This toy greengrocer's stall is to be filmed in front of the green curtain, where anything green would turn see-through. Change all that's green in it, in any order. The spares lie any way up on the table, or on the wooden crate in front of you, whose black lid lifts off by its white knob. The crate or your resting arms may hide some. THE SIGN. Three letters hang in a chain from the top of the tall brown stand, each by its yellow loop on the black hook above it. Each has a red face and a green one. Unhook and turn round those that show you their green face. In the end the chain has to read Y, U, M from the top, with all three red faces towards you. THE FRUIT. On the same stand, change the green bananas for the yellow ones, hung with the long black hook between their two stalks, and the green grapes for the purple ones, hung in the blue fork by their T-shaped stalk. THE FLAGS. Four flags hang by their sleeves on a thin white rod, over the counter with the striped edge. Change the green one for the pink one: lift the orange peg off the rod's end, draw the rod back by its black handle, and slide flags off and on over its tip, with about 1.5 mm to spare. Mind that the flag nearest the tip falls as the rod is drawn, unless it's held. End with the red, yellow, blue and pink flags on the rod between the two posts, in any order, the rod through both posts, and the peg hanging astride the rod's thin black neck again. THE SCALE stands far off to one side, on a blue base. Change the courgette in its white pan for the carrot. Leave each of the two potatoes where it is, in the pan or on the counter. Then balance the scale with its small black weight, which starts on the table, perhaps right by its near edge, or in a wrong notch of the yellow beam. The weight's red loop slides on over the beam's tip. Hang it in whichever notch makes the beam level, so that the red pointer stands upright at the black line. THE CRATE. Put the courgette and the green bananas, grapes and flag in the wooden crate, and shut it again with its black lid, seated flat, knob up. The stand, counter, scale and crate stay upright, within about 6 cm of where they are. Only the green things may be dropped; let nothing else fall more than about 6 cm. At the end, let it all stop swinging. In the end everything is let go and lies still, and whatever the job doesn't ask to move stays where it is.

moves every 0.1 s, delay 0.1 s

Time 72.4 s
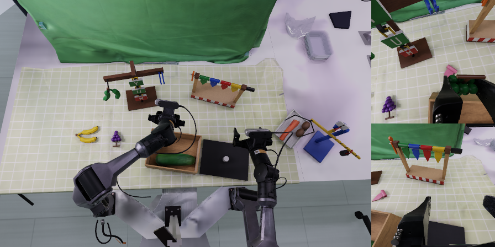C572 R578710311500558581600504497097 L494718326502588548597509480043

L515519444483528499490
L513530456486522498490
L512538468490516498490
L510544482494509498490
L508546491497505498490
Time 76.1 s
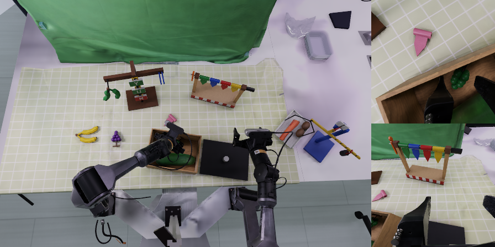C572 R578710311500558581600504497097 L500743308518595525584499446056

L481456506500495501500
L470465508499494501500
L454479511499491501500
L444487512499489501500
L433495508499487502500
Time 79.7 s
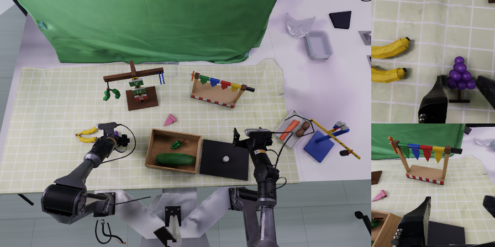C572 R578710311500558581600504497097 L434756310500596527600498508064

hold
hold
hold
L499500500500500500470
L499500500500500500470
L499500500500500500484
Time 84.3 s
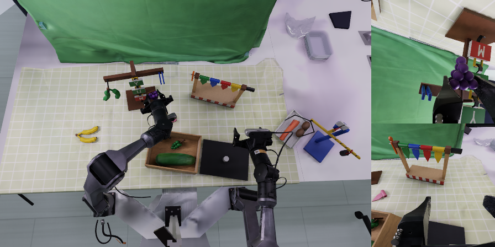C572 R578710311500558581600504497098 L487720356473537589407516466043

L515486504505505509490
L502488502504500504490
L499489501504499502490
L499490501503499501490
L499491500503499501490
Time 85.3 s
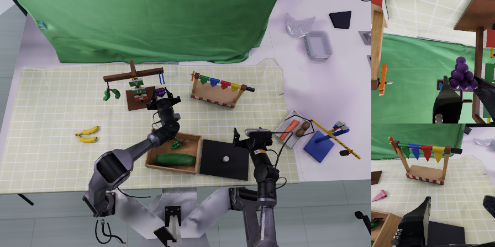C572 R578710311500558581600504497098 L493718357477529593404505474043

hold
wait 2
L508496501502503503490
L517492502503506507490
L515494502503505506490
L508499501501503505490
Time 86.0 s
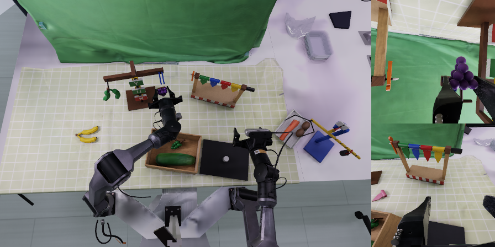C572 R578710311500558581600504497098 L496715358479526594403504478043

L502504501500501503490
L500505501
L500505501
L500505501
L500504500
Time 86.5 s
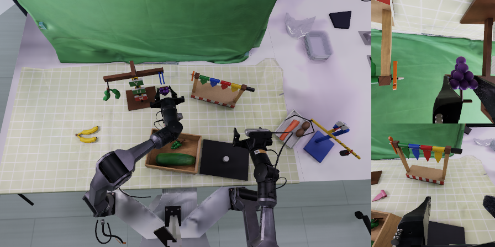C572 R578710311500558581600504497098 L498715358480525595402501479043

L500502500
hold
hold
L497501505499500501490
L495502509498499502490
L495502512
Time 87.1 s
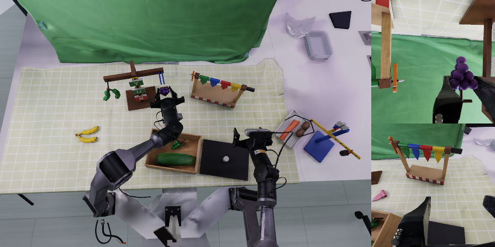C572 R578710311500558581600504497098 L498715358480525595402499480043

L495503512498499501490
L496503511
L497503511
L498503511
L498503511
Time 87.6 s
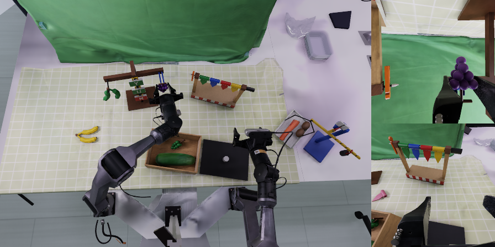C572 R578710311500558581600504497098 L496715363478524594402496478043

L498503511
L498502511
L499502508
L500502505
L500502502
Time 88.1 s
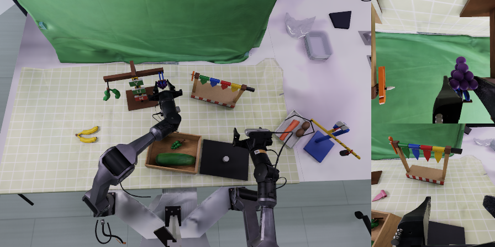C572 R578710311500558581600504497098 L495715366478524595402496479043

L500505502
L500508501
L500510501
L500511501
L500510501
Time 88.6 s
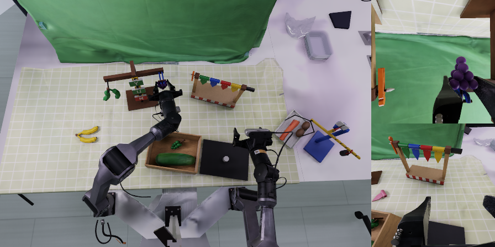C572 R578710311500558581600504497098 L495716366478525594402496478043

L500507501
L499506501
L499505501
L499505501
L499505501
L500504500
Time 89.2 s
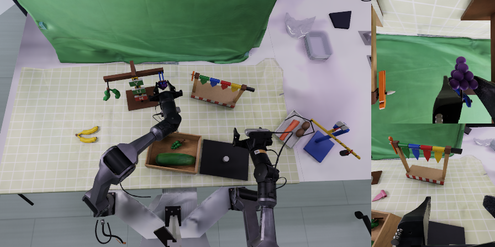C572 R578710311500558581600504497098 L496718366479525594402497479043

L500502500
L499502500
L499502500
hold
hold
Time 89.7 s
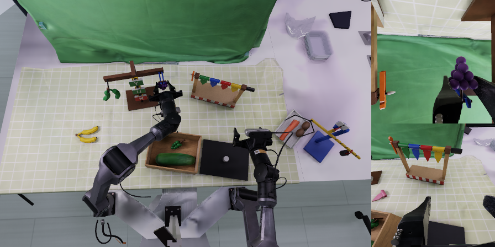C572 R578710311500558581600504497098 L496718366479525594402497479043

hold
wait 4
L500501500500500500521
L500501500500500500521
L500500500500500500513
L501498500
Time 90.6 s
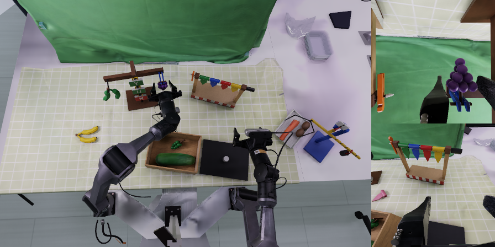C572 R578710311500558581600504497098 L495719367479526594402497479062

L502497500
L502497499
L502497499
L502498499
L502498499
L501498500
L501498500
L500498500
L500498500
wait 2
L503490485501500500500
L507482470502500499500
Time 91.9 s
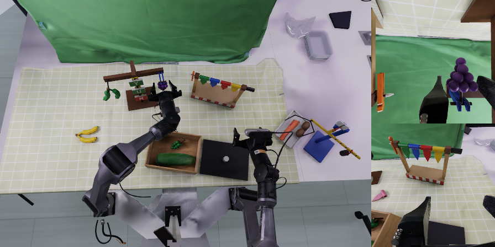C572 R578710311500558581600504497098 L495718366479526594402497479063

L501476461502498495500
L493476461501496490500
L473476472502490482500
L458476482503486475500
L446476485504482468500
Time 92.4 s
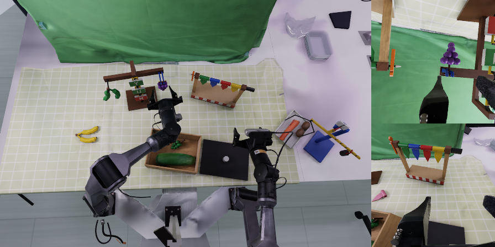C572 R578710311500558581600504497098 L494708353478525594404510475063

L440476485505480464500
L438479482506480462500
L439482480507480461500
L442488478508480461500
L447493477508480461500
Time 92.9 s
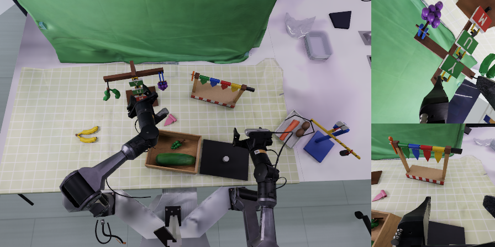C572 R578710311500558581600504497098 L470695346466529590431557456063

L456501481507481461500
L464506485507482461500
L473511491506483460506
L478514495506483459506
L484517499506484458509
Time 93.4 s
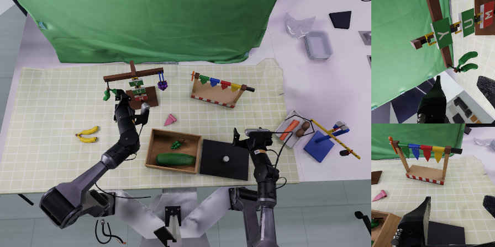C572 R578710311500558581600504497098 L451693339459537583483586453067

L487519501506484458507
L491520503506484458509
L493520504505483458507
L495519505505483458509
L495519505505482458506
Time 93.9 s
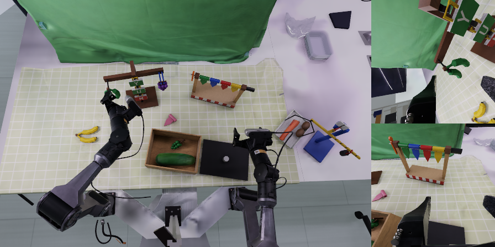C572 R578710311500558581600504497098 L443700339463551578543584466082

L496520505505482459508
L496520506505481459506
L495520506504481459508
L495520506504480459506
L498515503502487472500
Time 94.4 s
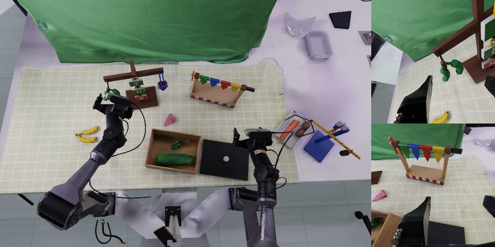C572 R578710311500558581600504497098 L439707340473560575587549492096

L500512501500493484500
L501509500499498494500
L501508500499500497500
L501507499
L501507499
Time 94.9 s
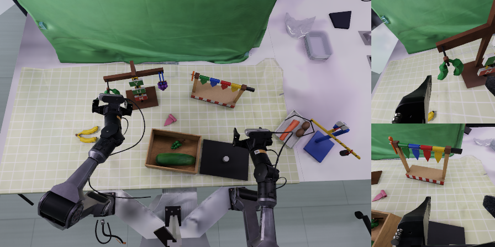C572 R578710311500558581600504497098 L438709341477562575594533502097

L501505500
L500503500
hold
hold
hold
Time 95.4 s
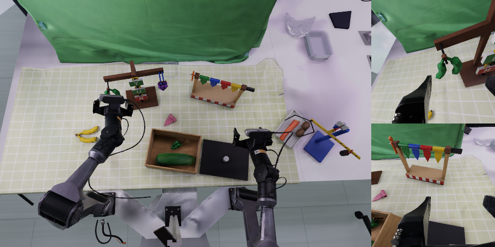C572 R578710311500558581600504497098 L438711340478563574595532501097

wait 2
L498503502501493488500
L495506504503486476500
L495507504504484472500
L496507503503485473500
L498505502502491483500
L500503501500495491500
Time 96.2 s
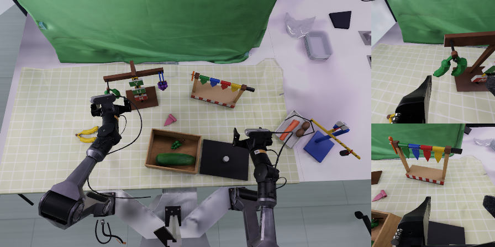C572 R578710311500558581600504497098 L436714341483565574598504518097

L501502500500498497500
hold
hold
hold
hold
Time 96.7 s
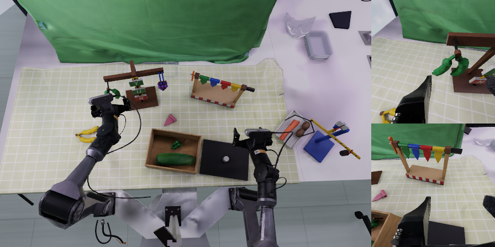C572 R578710311500558581600504497098 L436715341485565574598499521097

L498509511499502501489
L497518523498503502489
L497519529499503502494
L498513530501503501500
L499504524503502500500
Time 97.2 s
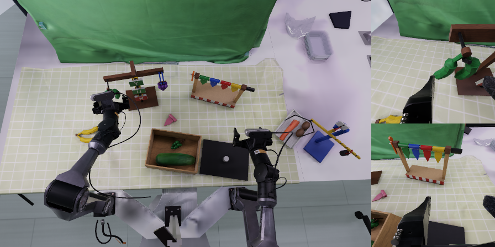C572 R578710311500558581600504497098 L435722347484568572598502519087

L500499519503501499500
L500495512503501499500
L500494507
L500494505
L501495504
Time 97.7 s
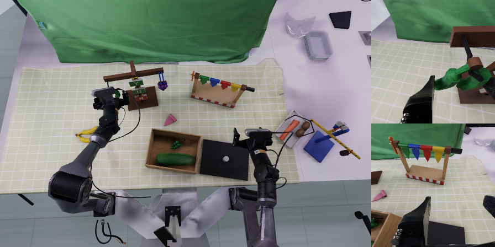C572 R578710311500558581600504497098 L434724352485567573598502518086

L501495503
L501494503
L501495502
L501497502
L500498501
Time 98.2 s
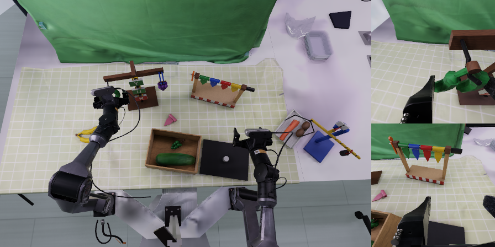C572 R578710311500558581600504497098 L434723353486566574598501518086

hold
hold
hold
L500500500500500500469
L500500500500500500469
L500500500500500500484
